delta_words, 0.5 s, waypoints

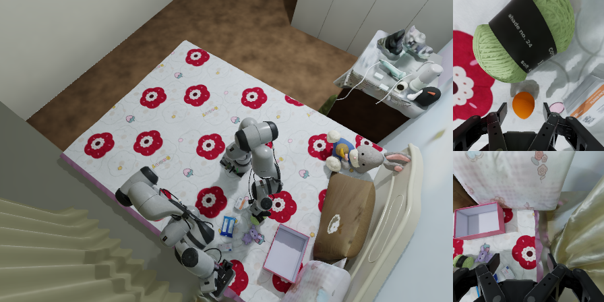R -3 1297 -97, 39 88 -29, -61 1 -80, 90. L 214 1694 368, -3 97 25, -100 -2 -6, 70. Camera 1729, 0 91 41, 100 0 0

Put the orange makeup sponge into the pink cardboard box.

L right 2 down 8 near 6 tipleft 1 close 43
